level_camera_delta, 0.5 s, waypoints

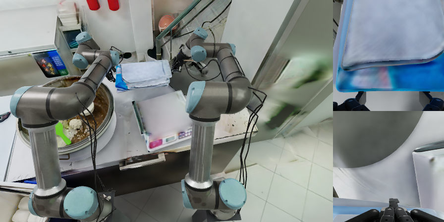R 37 907 918, -49 87 -6, 11 0 -99, 0. L -318 935 903, 36 93 0, 12 -5 -99, 88. Camera 1081, 1 82 57, 100 -1 0

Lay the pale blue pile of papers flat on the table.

R465499525500499501499 L476499527501500499500
